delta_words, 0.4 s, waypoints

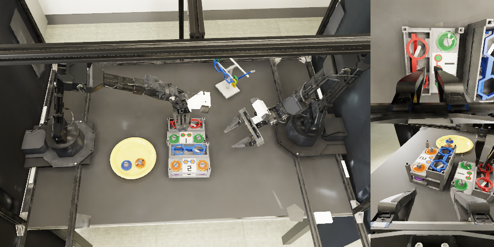R 173 1073 590, -88 32 -35, -36 0 93, 62. L 9 1104 668, 26 97 0, 1 -1 -100, 13. Camera 1175, 0 86 52, 100 0 0

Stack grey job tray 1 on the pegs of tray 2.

R right 0 tipaway 0 open 1 L left 3 down 37 near 1 open 1
